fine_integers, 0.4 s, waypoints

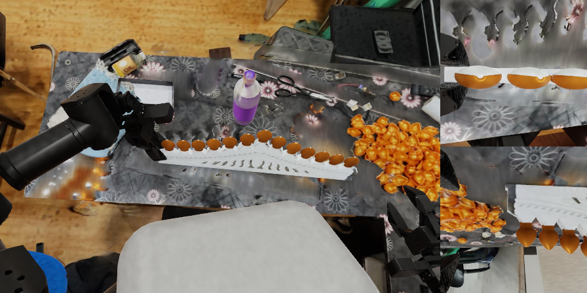R 267 -480 125, 85 20 -48, 49 2 87, 84. L 329 211 45, -29 -38 -88, -95 -1 32, 18. Camera 159 12 903, 24 2 -97, 10 -99 0
26726,-47958,12534,15011,17291,10960,8443,32860,21081,4508,19377,-17962,613,1802

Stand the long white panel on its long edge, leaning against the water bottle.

26475,-48095,12247,15088,17370,10860,8392,39275,24348,4631,19738,-18817,1692,0
